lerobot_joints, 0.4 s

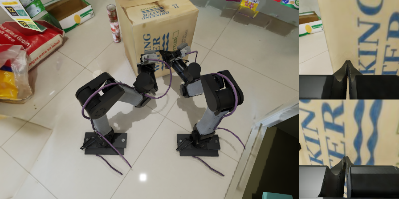R joints 16 97 30 86 -24 9, 391 -39 224, 71 64 30, 67 -74 -2, 0. L joints -49 96 35 86 -61 24, 353 57 232, 95 24 20, 25 -97 -3, 0. Camera -199 28 856, 45 -1 -89, 1 -100 2
{"right_j1.pos": 16.1, "right_j2.pos": 96.6, "right_j3.pos": 29.8, "right_j4.pos": 86.1, "right_j5.pos": -24.4, "right_j6.pos": 9.3, "right_grip.pos": 0, "left_j1.pos": -49.3, "left_j2.pos": 95.7, "left_j3.pos": 34.7, "left_j4.pos": 85.6, "left_j5.pos": -61.1, "left_j6.pos": 24.0, "left_grip.pos": 0}

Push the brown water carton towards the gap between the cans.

{"right_j1.pos": 20.2, "right_j2.pos": 97.3, "right_j3.pos": 34.9, "right_j4.pos": 85.5, "right_j5.pos": -15.0, "right_j6.pos": 6.6, "right_grip.pos": 0, "left_j1.pos": -42.2, "left_j2.pos": 95.8, "left_j3.pos": 37.2, "left_j4.pos": 86.2, "left_j5.pos": -52.8, "left_j6.pos": 21.8, "left_grip.pos": 0}
